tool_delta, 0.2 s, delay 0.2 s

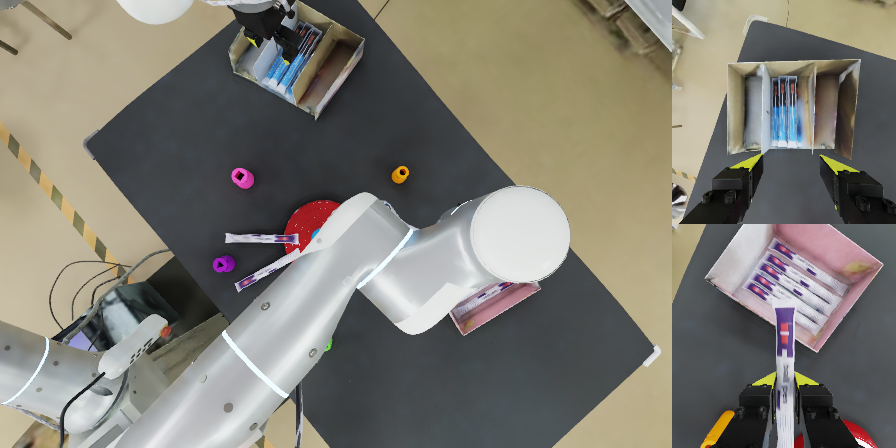R 193 748 6, 2 100 -1, -45 0 -89, 16. L -118 692 365, 0 100 0, 86 0 -51, 59. Camera 845, 0 100 5, 100 0 0

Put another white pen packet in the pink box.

R562513507500495466484 L500500500500500500501
